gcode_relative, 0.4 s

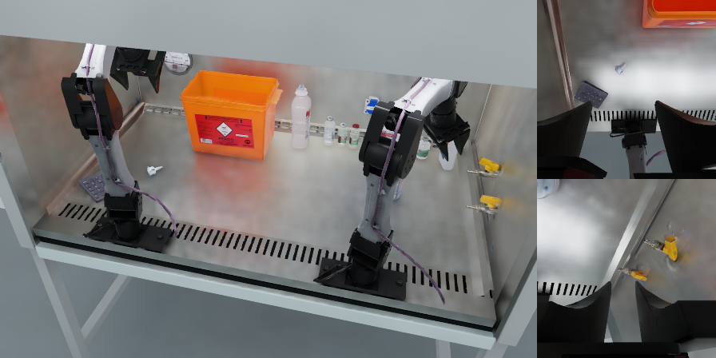R 276 -482 225, 33 -25 -91, 44 -82 38, 33. L 274 352 306, 47 -1 -88, 1 -100 1, 87. Camera -741 -257 907, 75 18 -64, 24 -97 0

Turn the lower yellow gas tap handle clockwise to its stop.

T1 G91 G1 X0.5 Y-37.3 Z-22.0 A-7.7 B4.1 C7.9 S31.8
